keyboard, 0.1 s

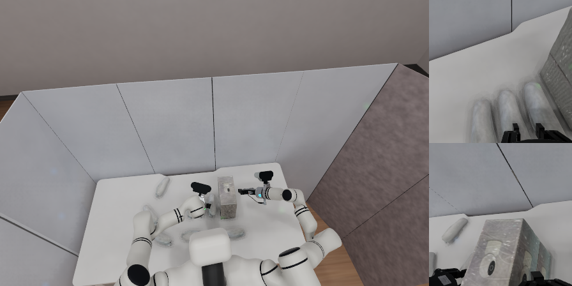R 111 1126 578, -61 68 41, 79 47 38, 0. L -89 1203 540, 2 89 45, 96 10 -24, 30. Camera 1291, -2 78 63, 100 2 0

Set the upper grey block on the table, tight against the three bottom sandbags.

L> d7 r8 w3 e7 j2 x26
